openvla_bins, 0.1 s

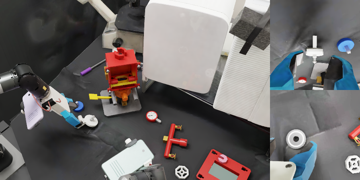R 2 315 1112, -15 22 96, 82 -52 25, 77. L -225 103 1254, 33 47 82, -39 -72 57, 54. Camera 1119, 0 -63 -78

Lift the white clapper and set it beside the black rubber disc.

128 128 128 128 128 128 148 129 129 131 128 128 128 103
